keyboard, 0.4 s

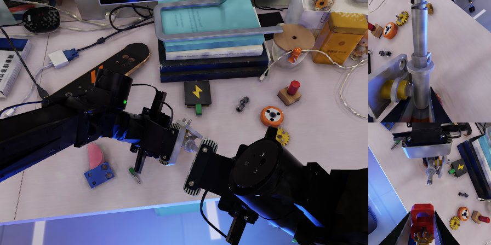R 71 439 158, -32 77 55, 36 -44 82, 27. L -13 550 270, 77 63 9, -31 50 -81, 18. Camera 605, 0 87 49, 100 0 0

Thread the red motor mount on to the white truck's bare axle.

R> x27 L> d19 r3 s23 k2 q1 l8 x18
